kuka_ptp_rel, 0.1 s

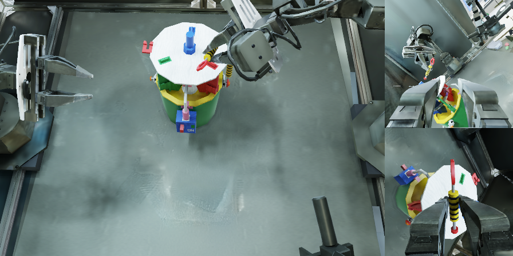R joints -7 -13 17 6 37 -70, 44 -16 293, 1 75 -67, 49 58 66, 12. L joints 0 -65 73 57 -11 -13, -29 204 290, -15 -99 -3, -72 13 -68, 29. Camera -374 3 836, 44 2 -90, 3 -100 -1

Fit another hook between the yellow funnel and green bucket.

R: PTP_REL {A1 0.55, A2 1.33, A3 -1.55, A4 0.28, A5 -0.39, A6 -0.06}
R: GRIP(0.0)
L: PTP_REL {A1 1.85, A2 0.68, A3 0.47, A4 0.74, A5 -2.86, A6 1.33}
L: GRIP(30.6)
